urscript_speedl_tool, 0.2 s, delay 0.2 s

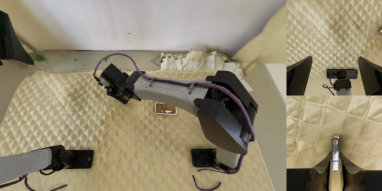R -104 544 210, -44 87 23, 47 0 88, 12. L -362 255 213, 0 88 48, 100 0 2, 87. Camera 563, 1 92 39, 100 -1 0

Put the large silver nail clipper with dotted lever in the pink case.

speedl(in_tool([-0.056, 0.023, -0.083, 0.09, -0.04, -0.16]), a=5) # right
rq_move(255) # right
speedl(in_tool([0.000, 0.000, 0.000, 0.00, 0.00, 0.00]), a=5) # left
rq_move(0) # left
